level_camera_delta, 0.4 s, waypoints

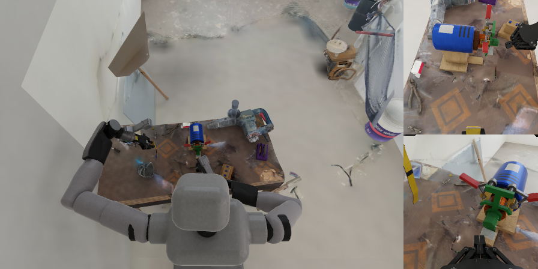R -51 1162 533, -46 37 81, 87 -1 50, 0. L -308 1075 593, 53 84 15, 24 2 -97, 21. Camera 1292, -2 85 52, 100 3 0

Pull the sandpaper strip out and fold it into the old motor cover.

R500500500500500500500 L494454492503493486488
